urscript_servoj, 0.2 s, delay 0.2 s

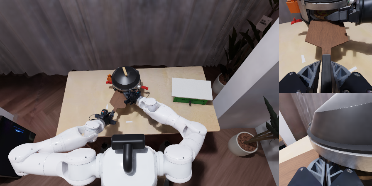R joints -47 -55 20 -91 67 8 -3, 529 59 139, 61 74 -29, 70 -67 -24, 0. L joints 56 -9 -19 -140 -83 17 39, 362 143 143, 69 -31 -65, -40 -92 1, 17. Camera -100 -43 1224, 50 -1 -87, -3 -100 -1
servoj([-0.8224, -0.9526, 0.3577, -1.5849, 1.1704, 0.1319, -0.0553]) # right
rq_move(255) # right
servoj([0.9702, -0.1626, -0.3383, -2.4512, -1.4420, 0.2888, 0.6816]) # left
rq_move(205) # left

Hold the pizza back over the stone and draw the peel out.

servoj([0.9707, -0.0672, -0.3393, -2.4464, -1.4019, 0.2654, 0.5470]) # left
rq_move(255) # left
